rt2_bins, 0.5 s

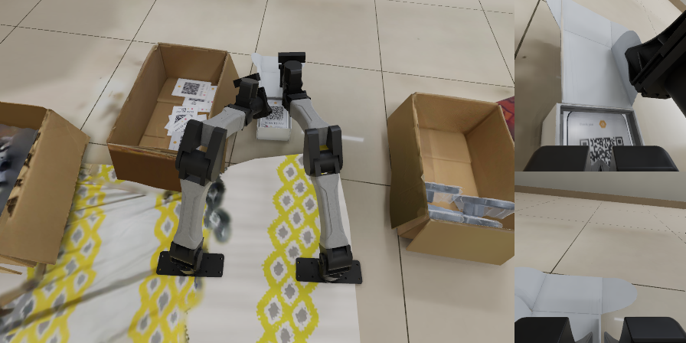R 713 -87 116, 98 -1 -20, 0 -100 8, 13. L 557 -18 78, 75 -43 -50, -14 -84 52, 0. Camera -147 22 878, 48 0 -88, 4 -100 2

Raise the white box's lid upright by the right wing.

0 122 128 141 129 128 127 255 128 128 128 128 128 128 255
